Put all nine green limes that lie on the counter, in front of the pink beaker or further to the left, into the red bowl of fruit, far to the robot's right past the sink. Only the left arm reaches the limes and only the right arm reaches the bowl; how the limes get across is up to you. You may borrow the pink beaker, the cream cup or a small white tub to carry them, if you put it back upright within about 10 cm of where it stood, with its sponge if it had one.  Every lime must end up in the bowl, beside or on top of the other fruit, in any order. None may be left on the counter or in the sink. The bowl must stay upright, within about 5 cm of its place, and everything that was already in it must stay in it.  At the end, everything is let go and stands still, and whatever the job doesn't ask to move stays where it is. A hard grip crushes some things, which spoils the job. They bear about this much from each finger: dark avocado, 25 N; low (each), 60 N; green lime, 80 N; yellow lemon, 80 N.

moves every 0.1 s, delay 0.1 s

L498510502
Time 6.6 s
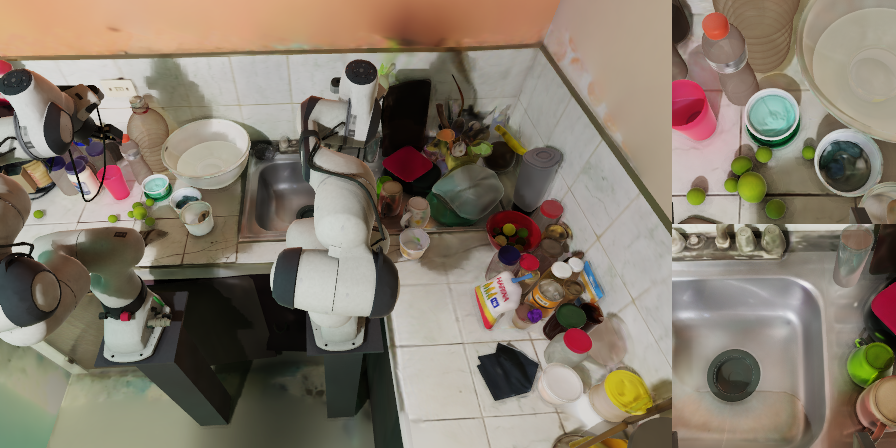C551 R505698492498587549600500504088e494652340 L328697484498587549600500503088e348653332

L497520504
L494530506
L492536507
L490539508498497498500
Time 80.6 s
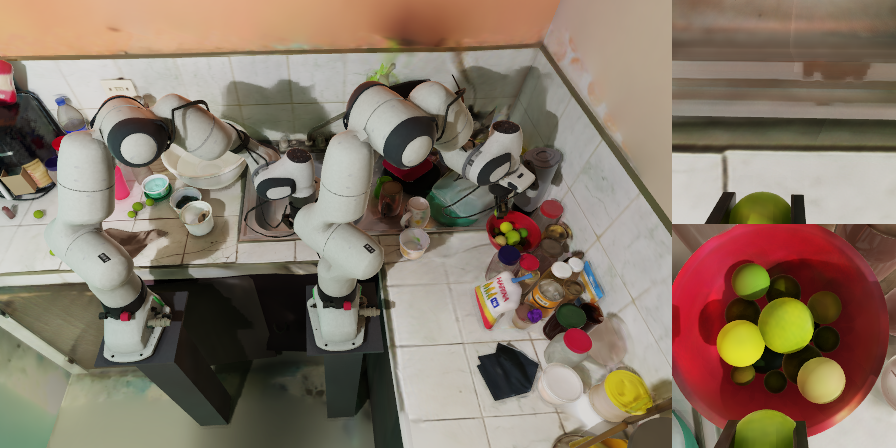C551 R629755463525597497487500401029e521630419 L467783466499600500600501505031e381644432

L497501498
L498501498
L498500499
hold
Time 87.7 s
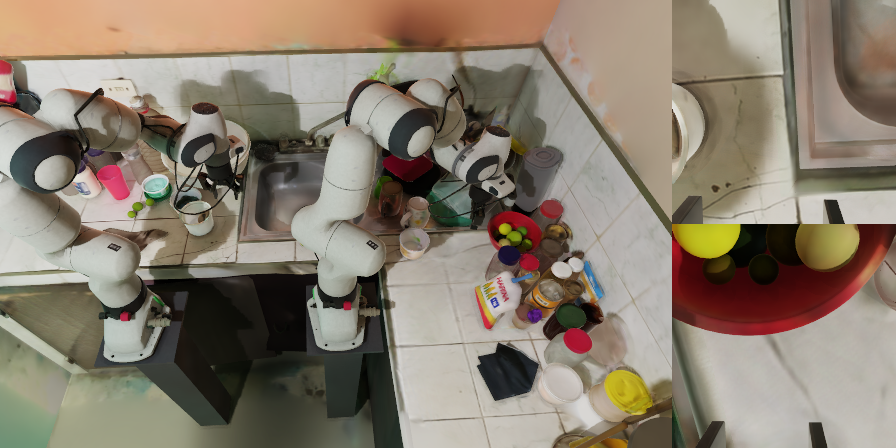C551 R609770465503599487485487402059e522632426 L401754483496600501600504497064e351624396

R447492495497481508500 L474500507498502496500
R444491494498479507500 L472503509499502495500
R449491493498481505500 L477503509499502495500
R446491493499480504500 L474505511500502495500
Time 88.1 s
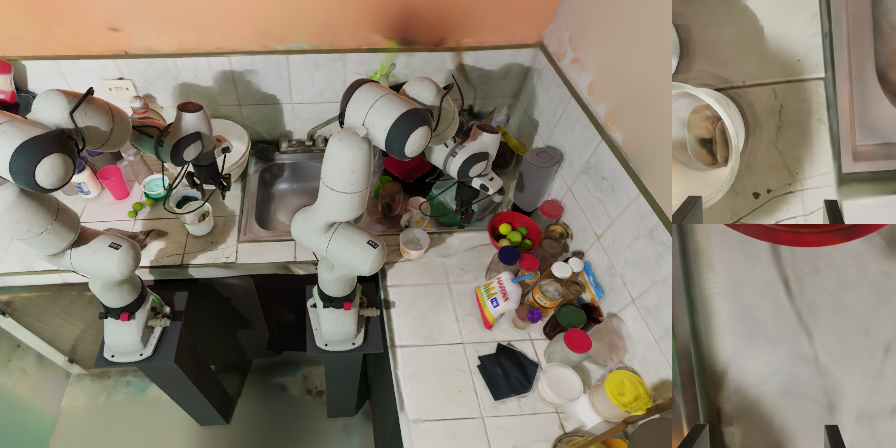C551 R597770467498599486502486401061e519631424 L390756485496600499600504494064e349624395

R443491493499478504500 L472506512500502496500
R449491493499480504500 L477505511500502496500
R447491493499479503500 L473506512500502497500
R446491494500477503500 L470507514501502497500
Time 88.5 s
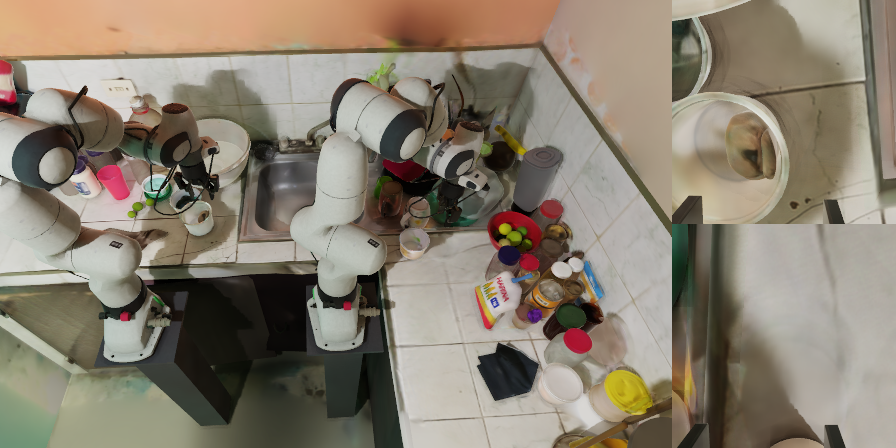C551 R585770469497599485518486403061e514628420 L380759486498600499600502491064e348624395

R452492493500479502500 L474507514501502497500
R449492493500478503500 L470508516501503498500
R448493493500477502500 L467510517501503498500
R453493492500479502500 L471510517501503499500
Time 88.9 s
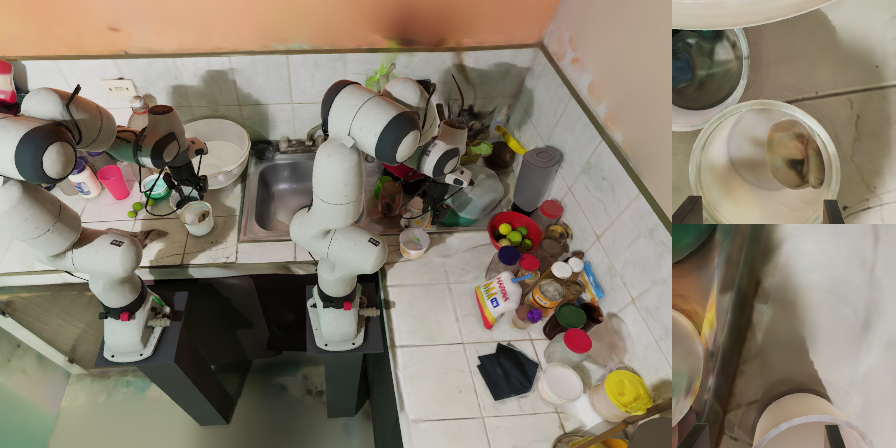C551 R572770471496599485536487408061e510627416 L370761488499600499599501489064e347624396

R451493493500478502500 L468512518501503499500
R449493493501477502500 L466514519500504499500
R455494492501479502500 L471513519500503499500
R453494491501479502500 L468515520500503499500
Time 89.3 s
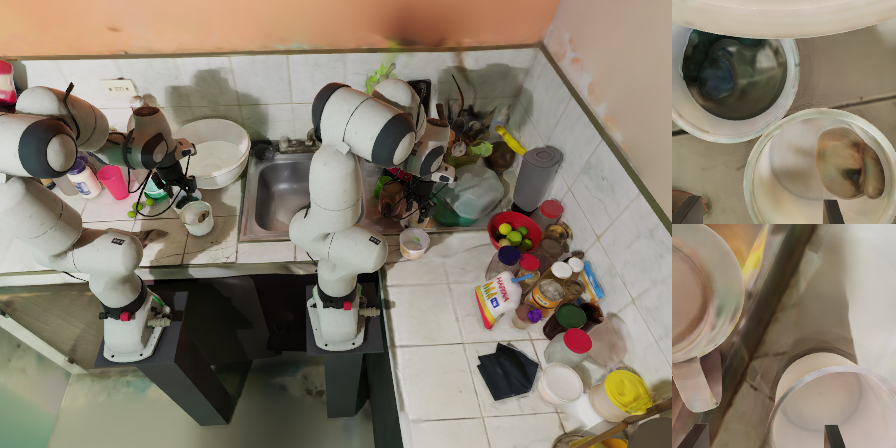C551 R560770473496599484552489416061e507625412 L359764491499600500599500486064e346624398

R451494491501477502500 L465516521
R456494491501480501500 L469514520500503500500
R453494492501479501500 L465515521
R451494491501478501500 L463515523500503500500
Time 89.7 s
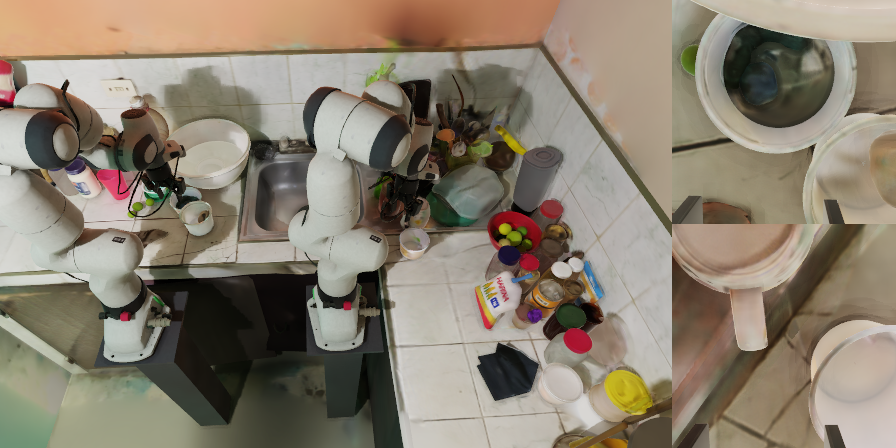C551 R548770474496599484566491426061e504625408 L349768493499600500599500484064e344624403

R457495491501480501500 L467513523
R454495490501480501500 L464514524500503500500
R452495490502479502500 L461515525
R457495489502481502500 L465514525
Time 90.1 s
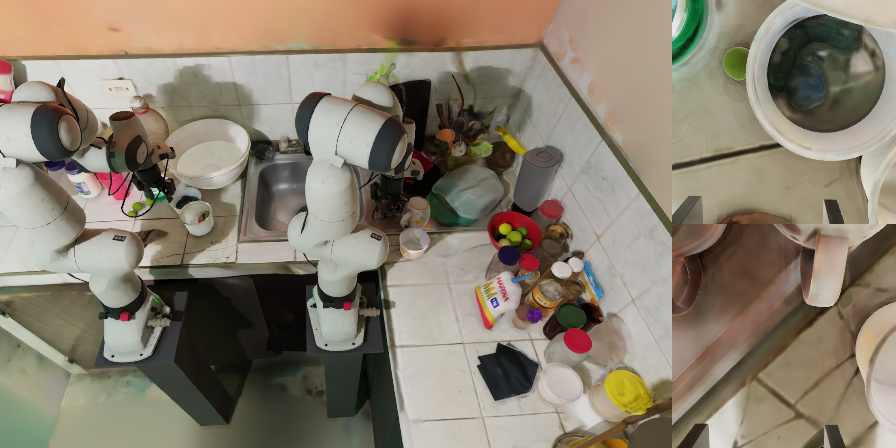C551 R536770475497599483578492438061e501624404 L339771495500600500598500481064e343625408

R454495489502481502500 L462515525500502500500
R451496489502481503500 L459516526
R455496489502483503500 L464515524
R452497489502483504500 L461516524
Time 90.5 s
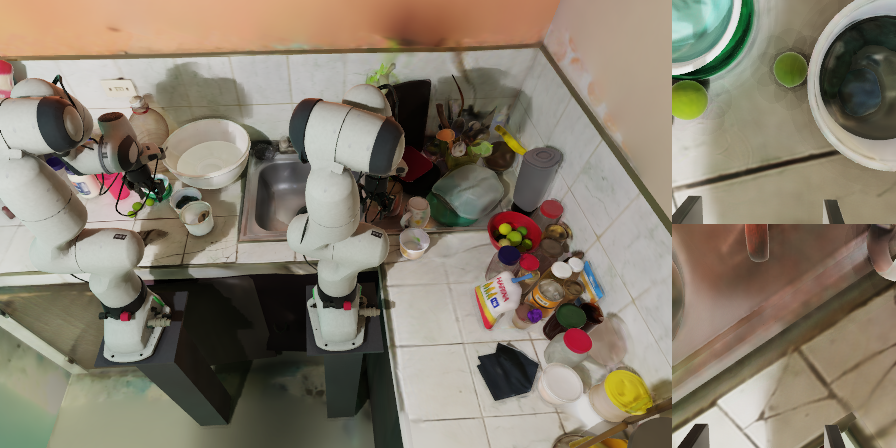C551 R524770475498598483587493452061e499624401 L328774498500600500598500479064e341626413

R450498488502483504500 L459517525
R455499488502485504500 L463516524500501500500
R453500487502485503500 L461517525
R451502486502485503500 L459518525
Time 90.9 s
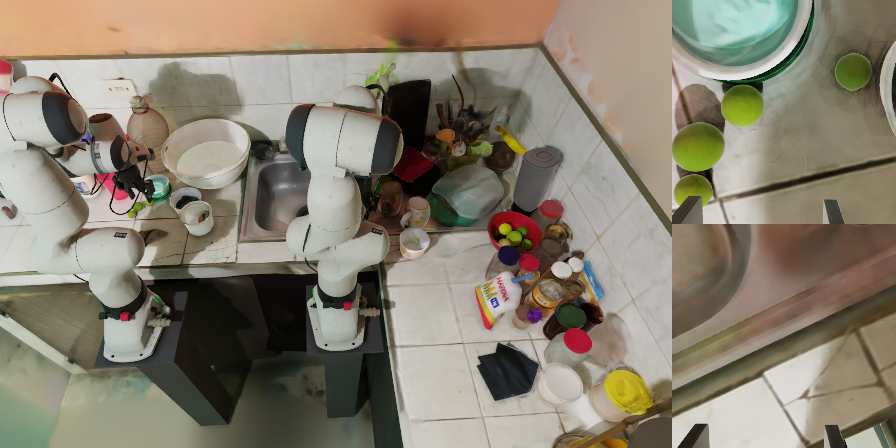C551 R512771475498598482593495464061e498624400 L317777501499600500598501478064e338628419

R457501486502487503500 L464516524
R455503485502487503500 L473514521
R455504484503487503500 L483511519
R460503484502489503500 L491508518
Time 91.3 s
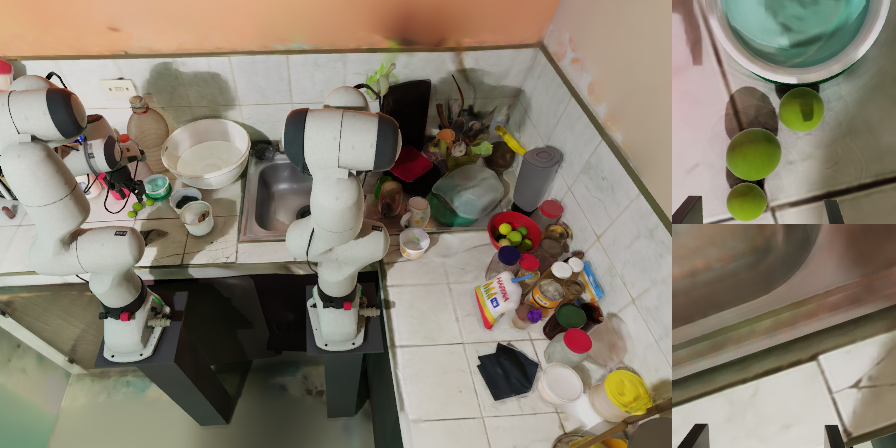C551 R500773474498598483597497474061e497624399 L309780503498600499597501477064e336630424

R459506482502490503500 L495506516
R457507482502492502500 L496505515
R463507483502494502500 L497505514
R461510481501496501500 L497505514
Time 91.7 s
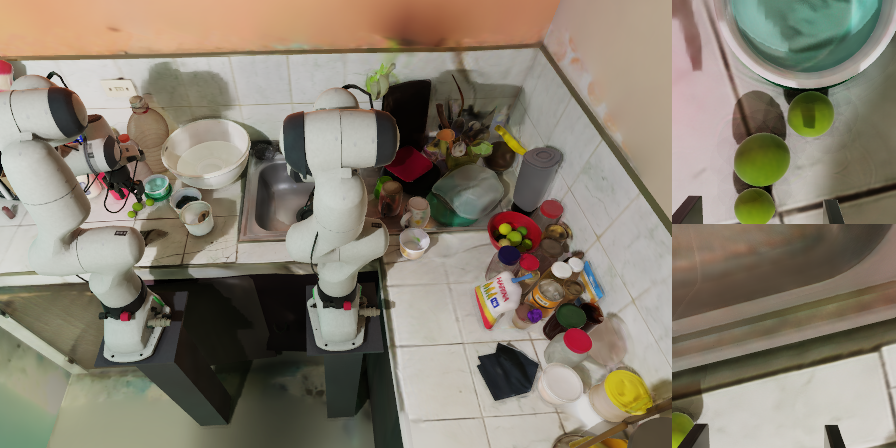C551 R487775472498599484598499482061e496624400 L308780504498600499597501477064e336631426

R462512481 L497505514
R465513481 L497505512
R469513482 L497504508
R475513483 L499503505
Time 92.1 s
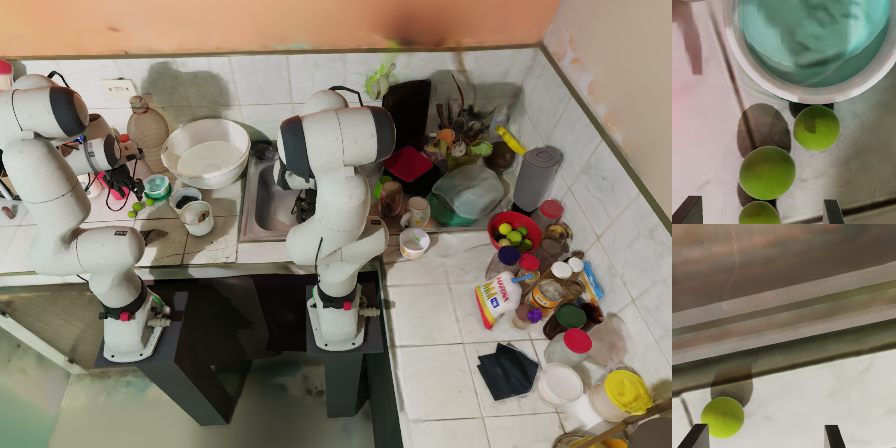C551 R477777470497599486599500483061e495624400 L307781507500600500598500478064e335631428

R479512484 L501501502
R483511485 L502499500
R486510486 L502497499
R488509487 L502497498
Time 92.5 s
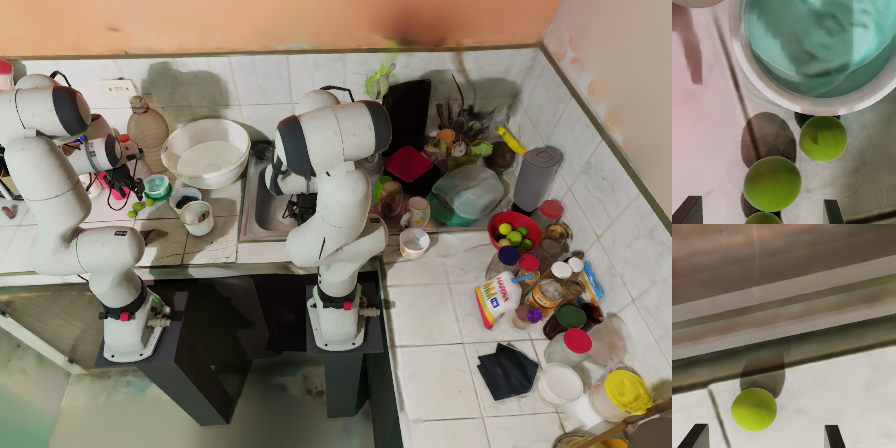C551 R471779468497599485599500483061e494624403 L307782508500600500598500478064e335632430

R490508487 L501497498
R490507488 L501497498
R491506488 L501497498
R491506488 L501497498
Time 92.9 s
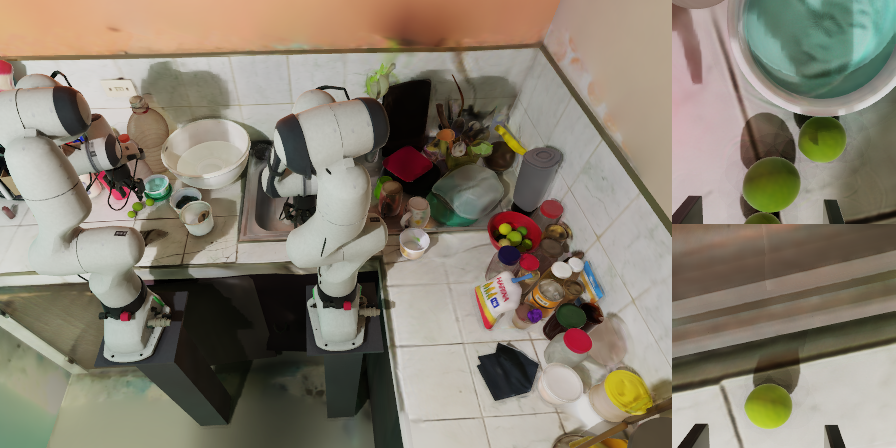C551 R468780467497599485599500483061e493624404 L307782508500600500598500478064e335632430

R494505489 L501497498
R496505490 L501497498
R498505490 L501498498
R498504491 L501499497
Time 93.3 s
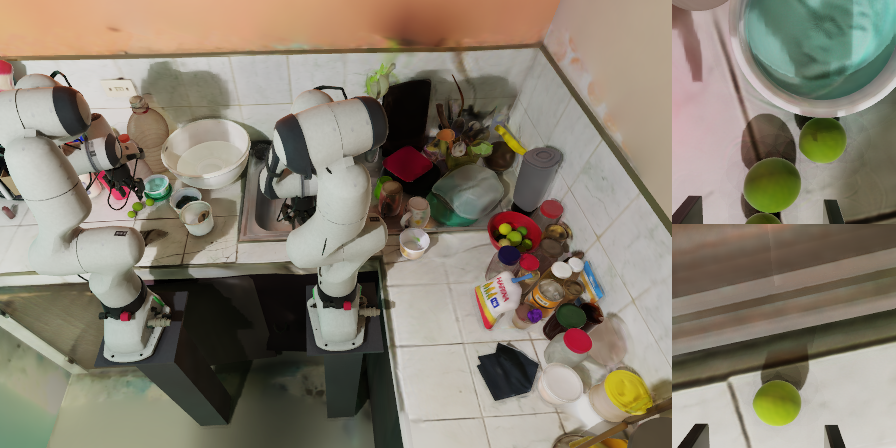C551 R467781467497599485599500483061e492624405 L307782508500600500598500478064e335632429

R498504491 L501500497
R498504491 L501500497
R499504491 L501500498
R500503493
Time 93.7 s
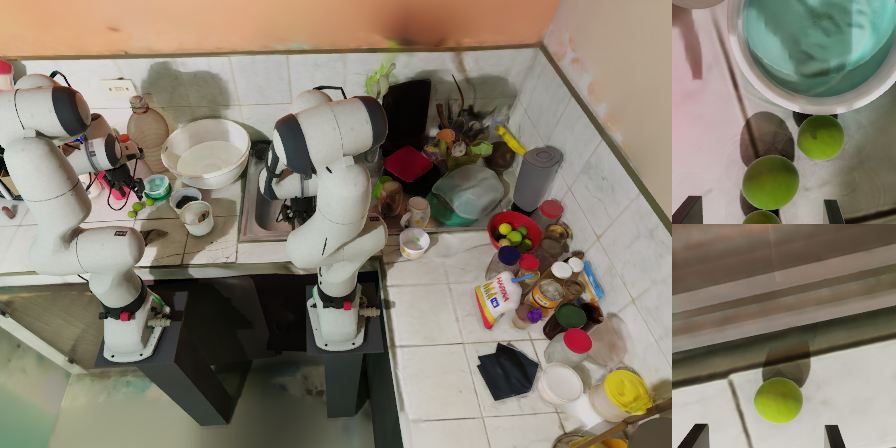C551 R467782466497599485599500483061e492624405 L307781508500600500598500478064e335632429

R501501496
hold
hold
hold
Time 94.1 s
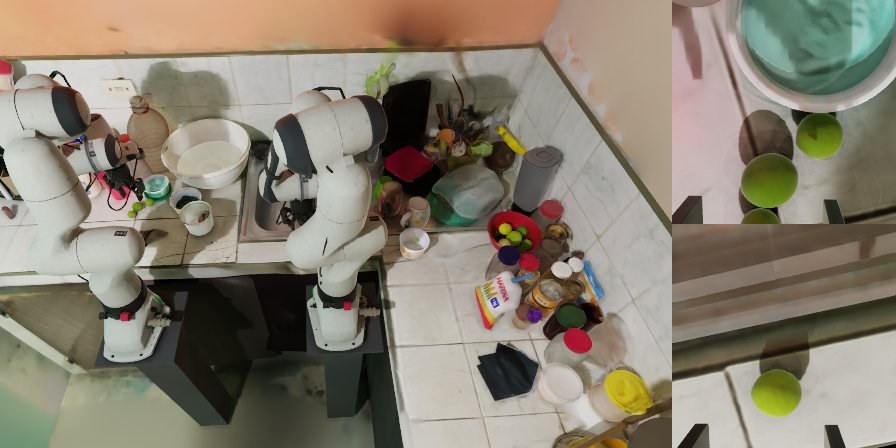C551 R467782464498599484599500483061e492624406 L307781507500600500598500478064e335632429

hold
R501508500 L500510499
R502517500 L500519498
R503526499 L499528499
R502532498 L499536501
R501532498 L498538503
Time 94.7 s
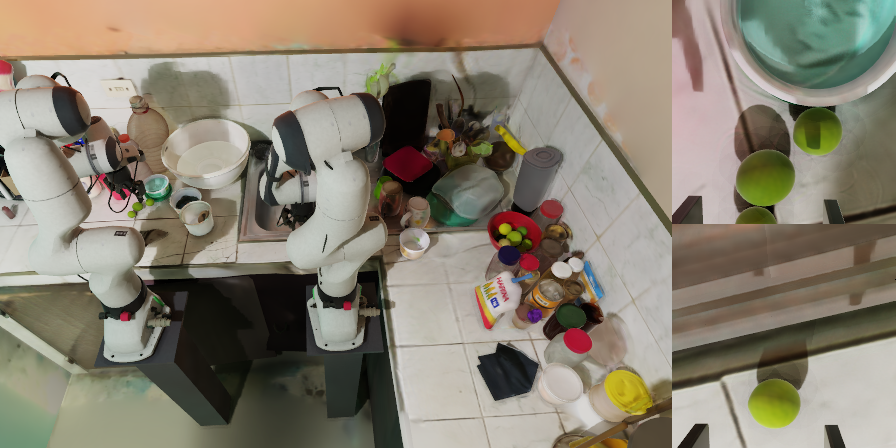C551 R467786465497599486598500481061e491625410 L308785506500600500598500479064e335633431

R500531499498497500500 L499538504
R500524501498497501500 L499531505
R498517503498497501500 L498523506
R497510505498497501500 L497515508
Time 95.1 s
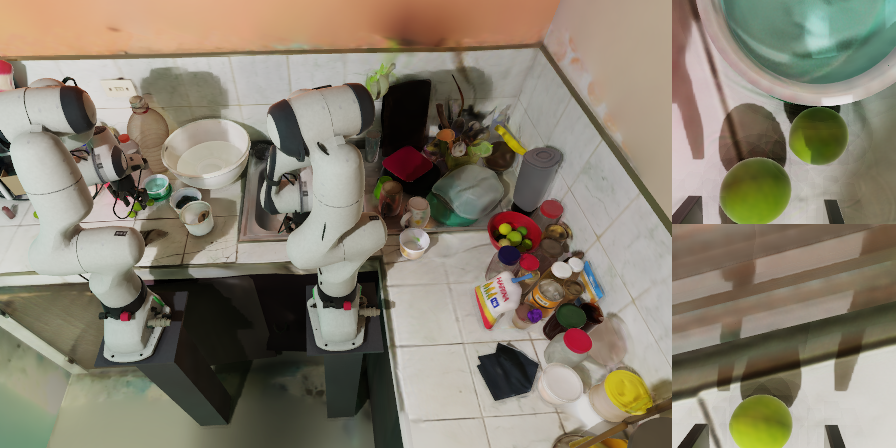C551 R468794463498599485598499481061e488626420 L308793505499600499598500479064e335636436

R497505506499497501500 L497510509
R497502506499496501500 L497508509
R497501505500496501500 L497508509
R498502504500497501500 L497509508
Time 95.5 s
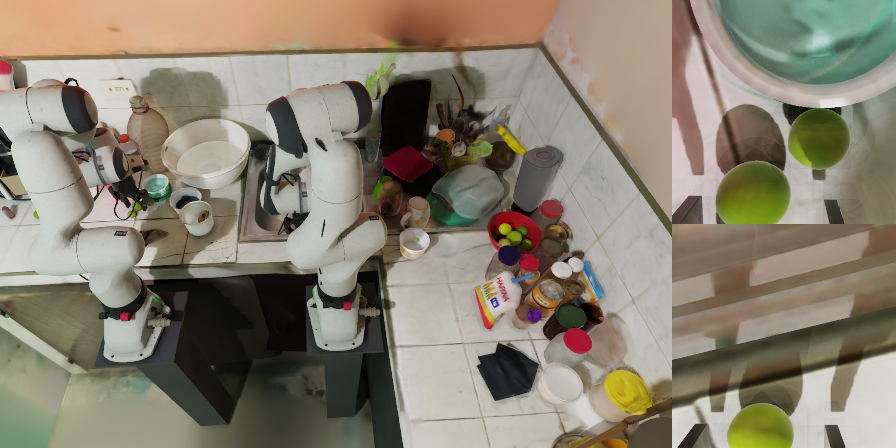C551 R468795463498599485598499481061e487627422 L308793505499600500598500479064e334637437

R498502504499497501500 L497509507
R498502503499497501484 L497508505500500500486
R499502503499498501484 L498505503500500500486
R500502501499499500484 L500502501500500500486
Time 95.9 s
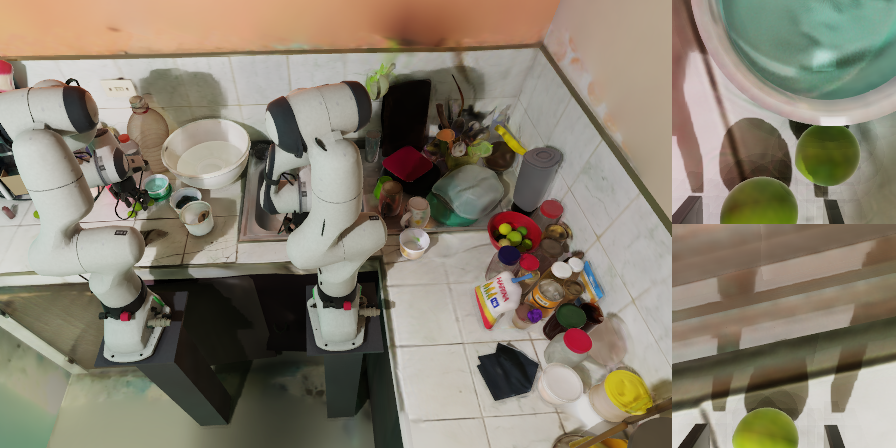C551 R467795464498599485599500484046e486627423 L307796507500600500598500479051e333638439

hold
L501497499
L500497499
L500497499
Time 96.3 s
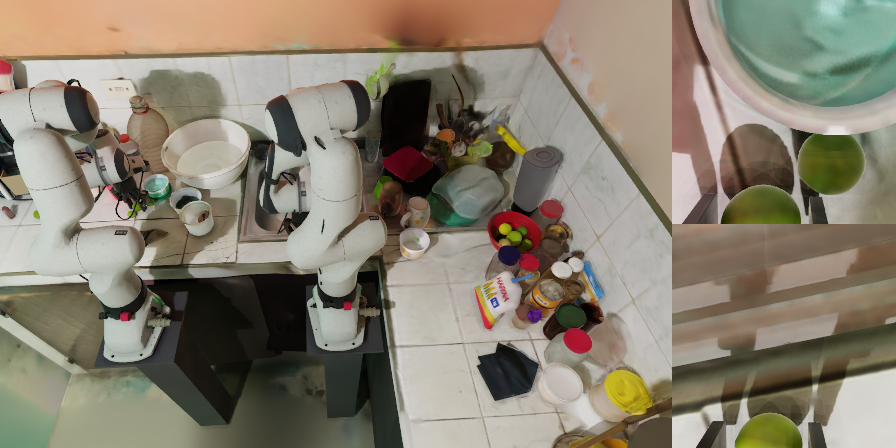C551 R467796464498599485599500484045e486628424 L307796507500600500598500479050e333639440

R501498500 L500497499
R501498500 L500497499
L500497499
L500497499
L500497499
L500497499
R500498500500500500460 L501498498500500500460
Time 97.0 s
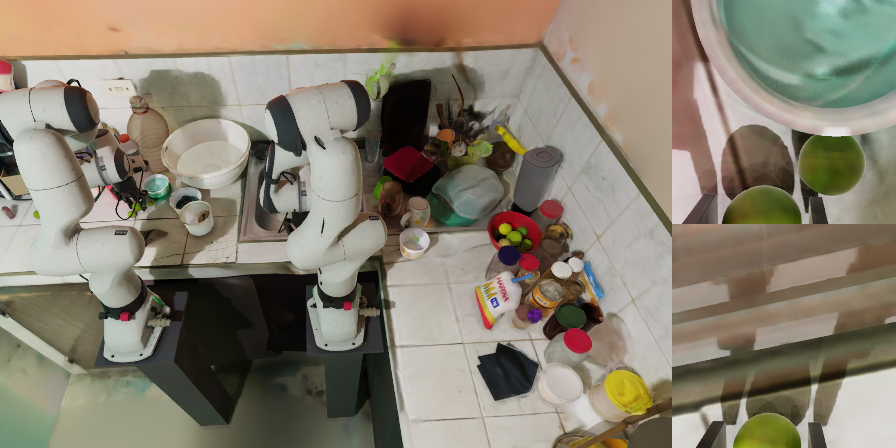C551 R467796464498599484599500484045e486628424 L307796507500600500598500479050e333638440

R501498500500500500460 L501499497499500500460
R501498500500500500460 L501500497499500500460
R501499500501500500469 L501500496499500500466
R500498500501500500469 L501500496499500500467
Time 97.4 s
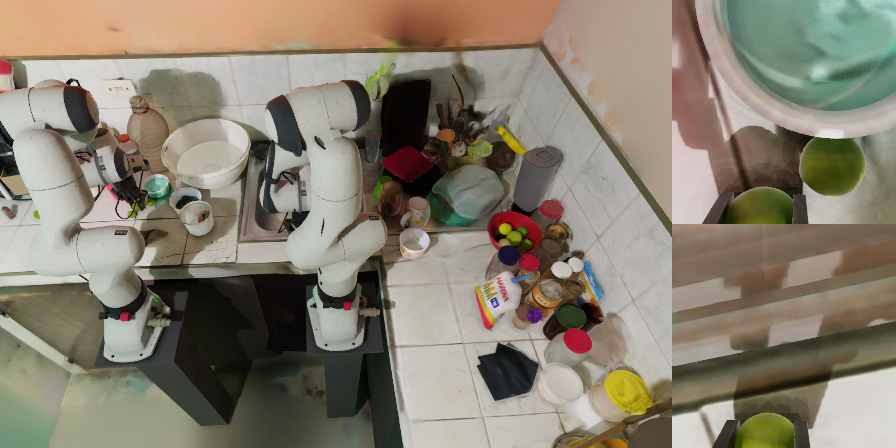C551 R467796464498599484599500484031e486628424 L307795508500600500598500479033e333638440

R500498500501500500469 L501500497499500500467
L501500497499500500467
L500500498
hold
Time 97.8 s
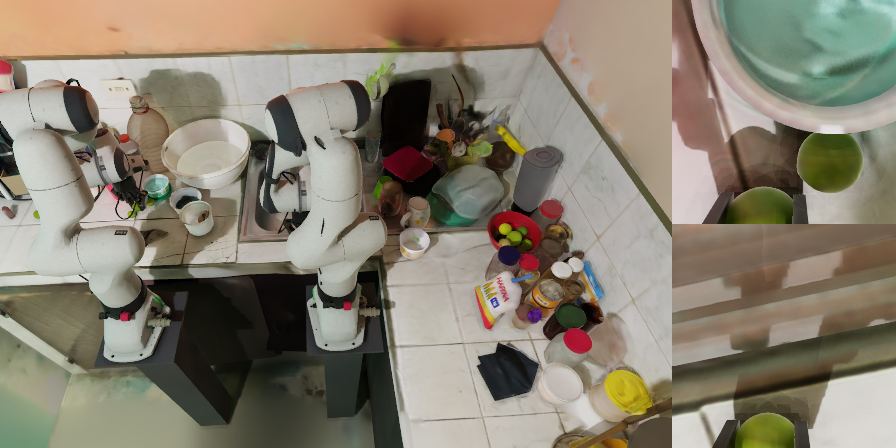C551 R467796464498599484599500484031e486628424 L307795507500600500598500479033e333638440

hold
hold
R503488500 L501488500
R506478501 L503477499
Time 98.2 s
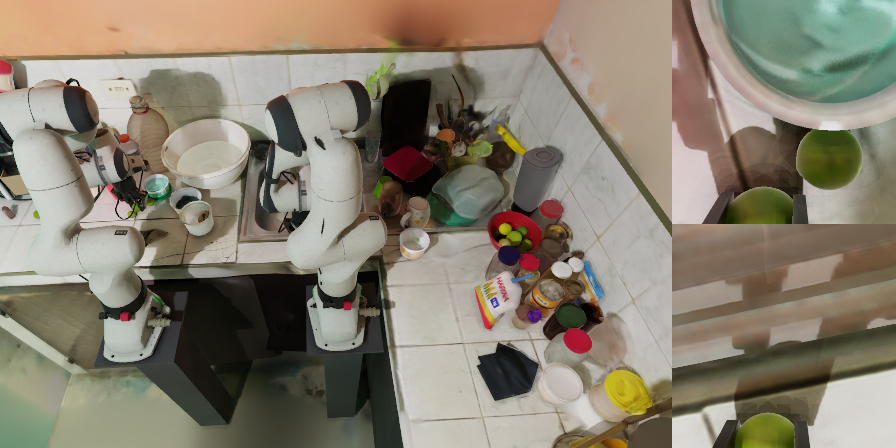C551 R467795465498599485599500484031e487627422 L307795507500600499598500479033e334637438

R522466505 L518463496
R537456510 L533453493
R552451513 L548448488
R560450513 L557447484
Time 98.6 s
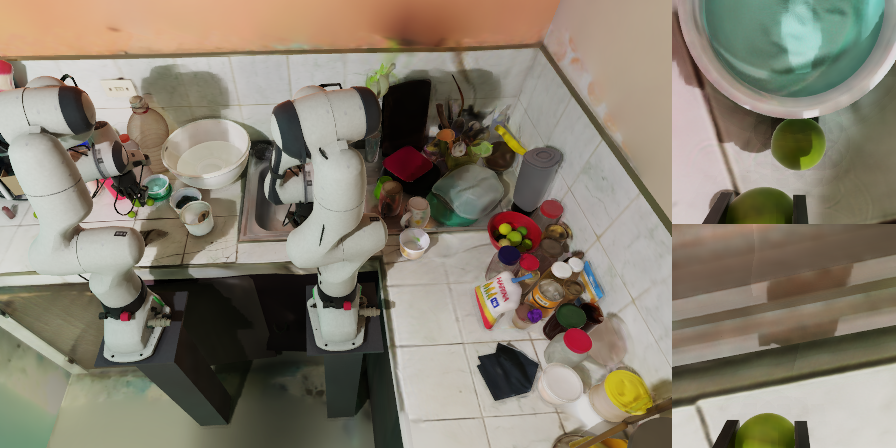C551 R475785469499599484599499484031e492625411 L315785506501600498597498478033e337632429

R563451511 L560448482
R564452509 L561450482
R561454508500502501490 L559452483501498502490
R559455509500504501490 L556454484502497502490
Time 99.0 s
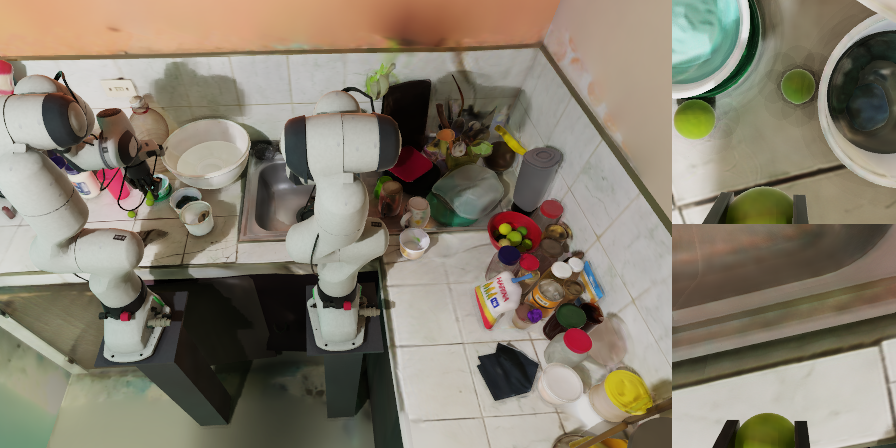C551 R495771471499599484598498482031e497625394 L334770500502600498597497478033e341626412

R551462509500506501490 L547461487502497503490
R544468508500507500490 L540468490502497503490
R539475506499509500490 L535475492502497503490
R537479505499509499490 L534480494501496503490
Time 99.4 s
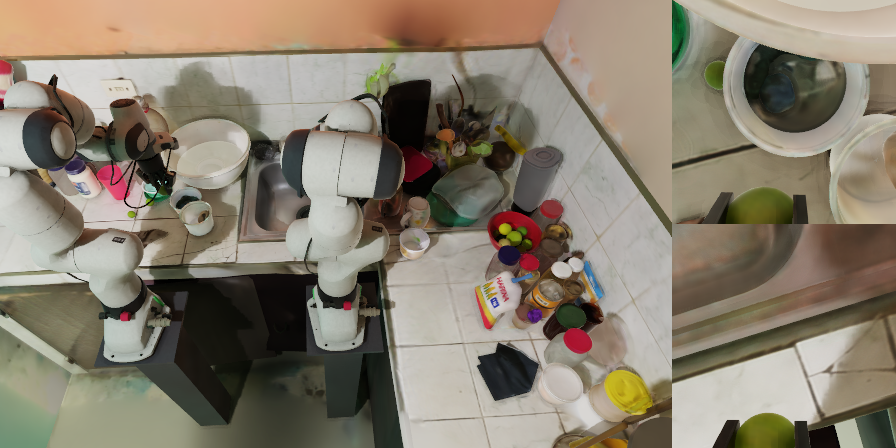C551 R510760473498599485596498472031e497626384 L349760495502600498598498479033e343624399

R538482505499511499490 L535484495501496502490
R539483505499513499490 L537487495501495502490
R540485504499514499490 L539490495502495501490
R541486504499515498490 L542491494502495501490
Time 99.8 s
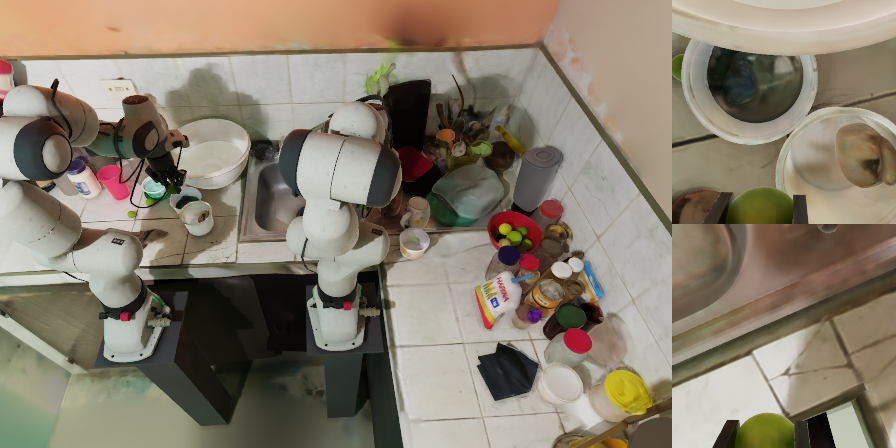C551 R522756473498599486592496461031e496626383 L359756492500600498598500481033e344624394

R541489503498516498490 L543494494501495500490
R541491503498517498490 L544496494501494500490
R542495503498518498490 L544499494501494499490
R544498503497518498490 L544502494501494499490
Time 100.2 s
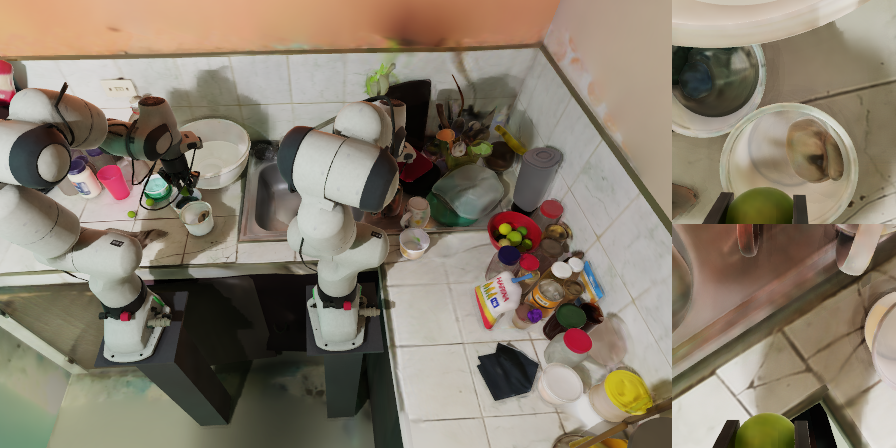C551 R533752472498599487584494446031e495626383 L371756489499600499599501483033e346624392

R545502502497518498490 L545505495501494499490
R546505503496519497490 L545508496501494499490
R547508503497519497490 L546511497501494499490
R547509504497519496490 L547514498501494499490
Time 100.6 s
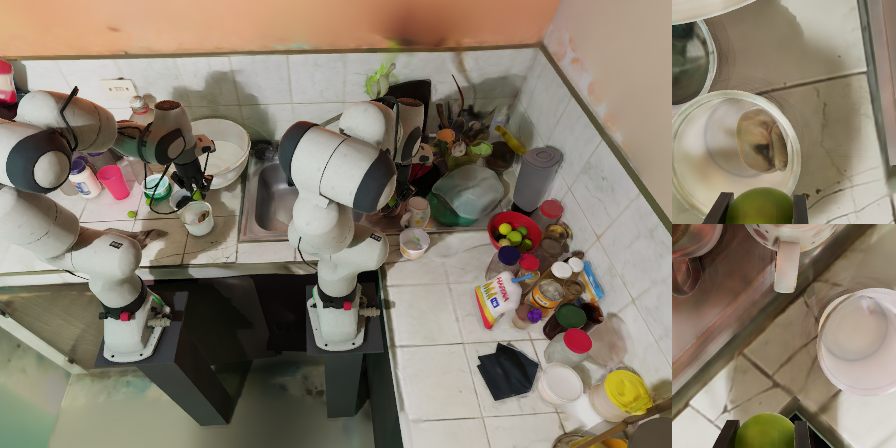C551 R545750470499599488572492431031e495626385 L382756485499600499599501486033e347624392

R549510505498519495490 L548516499501494499490
R549511505499519494490 L550517500501494498490
R550511505500519494490 L551517501501494498490
R550511505500519494490 L553516501500494498490
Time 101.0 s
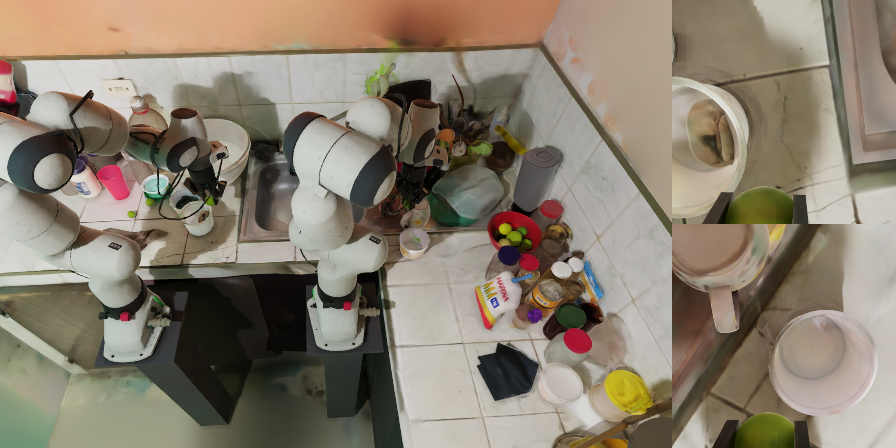C551 R557750468502599488556489418031e496625389 L392760481498600500599502489033e350624395

R550511504500519493490 L554515502500494498490
R551511504501519493490 L555515502500494498490
R551512504501518493490 L555515502500494498490
R551513504501518493490 L554516502500494498490
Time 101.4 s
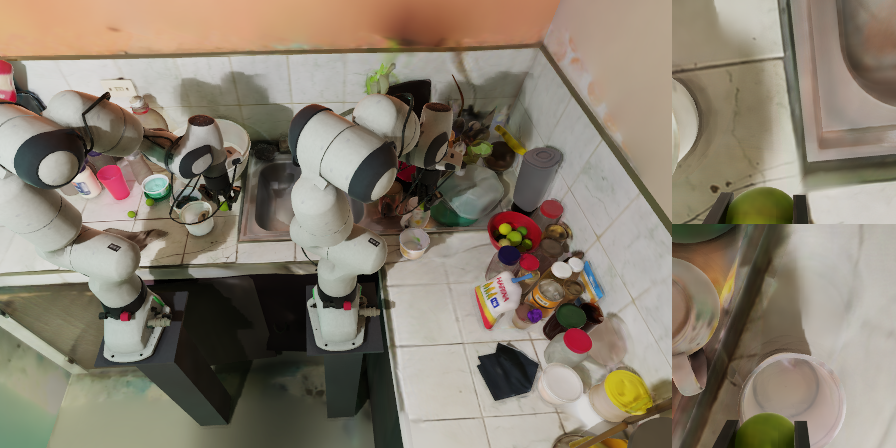C551 R570750466507599491538489408031e498625392 L404763478498600499600502494033e353625400

R552513503502517493490 L554516502500495498490
R552513503502517493490 L553517502500495499490
R552513503502516494490 L553517502501496499490
R552513503502516494490 L554517502501496499490
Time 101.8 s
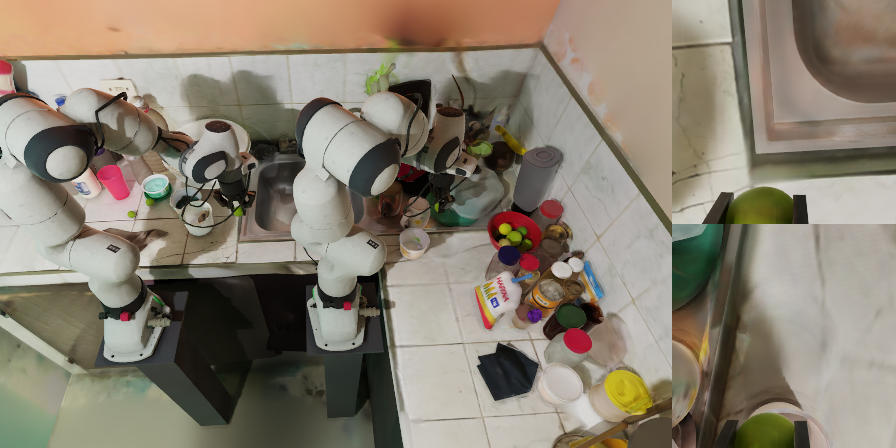C551 R582751465513599493521491403031e500624396 L416766475499600499600501498033e356626406

R553513503502516494490 L555517502501496499490
R554514503502515494490 L555517501501496499490
R554514503502514494490 L556517501500496499490
R554515502502513494490 L556518500500496498490
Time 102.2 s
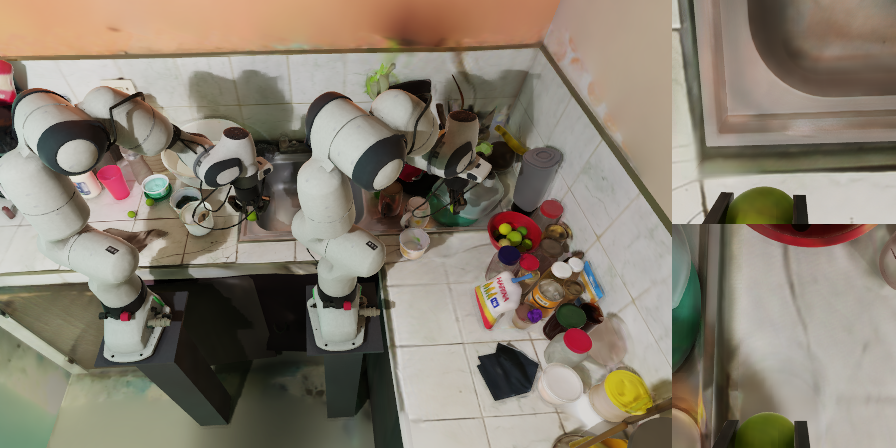C551 R595751464518598496505495400031e504624400 L427770472498600499600502500033e360628413

R554515502501512494490 L556518500500496498490
R554515503501512495490 L556519499501497498490
R555515503501510495490 L557519499501497498490
R556515504501509496490 L557519498501497498490
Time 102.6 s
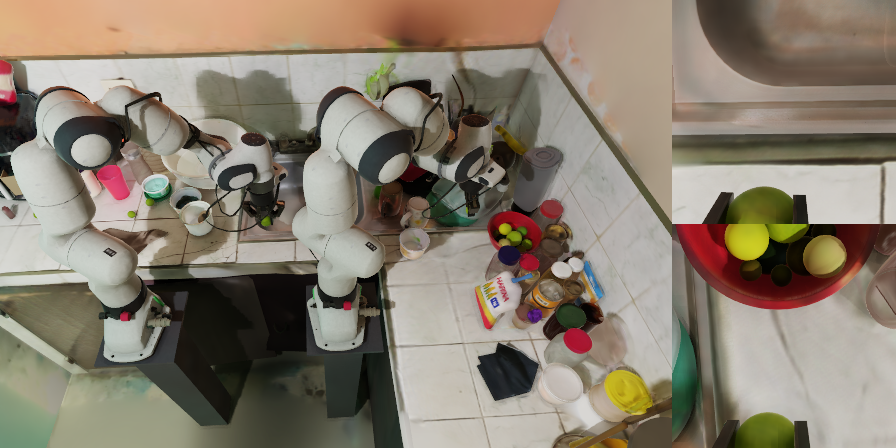C551 R607751462523597497493499400031e508625405 L439773469498600499600502502033e366631419

R555516505501506497490 L557519499500497498490
R553517507500504498490 L555519500500497498490
R541517509 L543516503
R536518510 L539515503
